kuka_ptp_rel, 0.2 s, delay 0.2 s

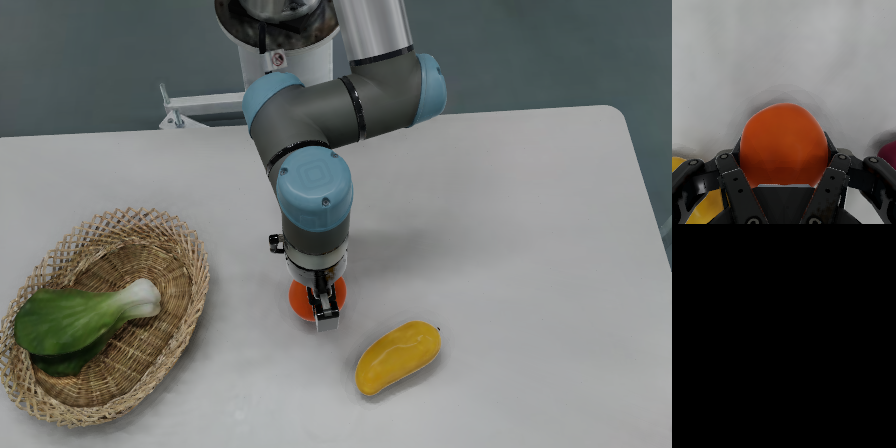R joints 133 -115 -107 -47 89 98, 510 292 30, 0 0 -100, -82 -57 0, 71. Camera 855 461 973, -43 -18 -89, -39 92 0

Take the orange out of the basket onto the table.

PTP_REL {A1 0.00, A2 0.03, A3 -0.14, A4 0.27, A5 0.00, A6 -0.01}
GRIP(88.0)
